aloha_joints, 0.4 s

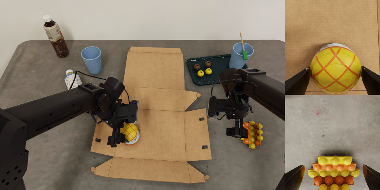R joints 6 108 77 -61 17 -69, 335 -323 59, -5 -30 -95, 97 -25 3, 81. L joints -29 110 75 -44 19 63, 312 64 48, -3 -37 -93, -100 7 0, 69. Camera 1 -4 718, 57 2 -82, 1 -100 -1
[-0.507, 1.912, 1.306, -0.760, 0.334, 1.099, 0.78, 0.098, 1.880, 1.344, -1.063, 0.293, -1.210, 0.91]

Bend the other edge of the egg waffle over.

[-0.508, 1.912, 1.306, -0.760, 0.328, 1.098, 0.70, 0.078, 1.924, 1.332, -1.037, 0.331, -1.244, 0.93]
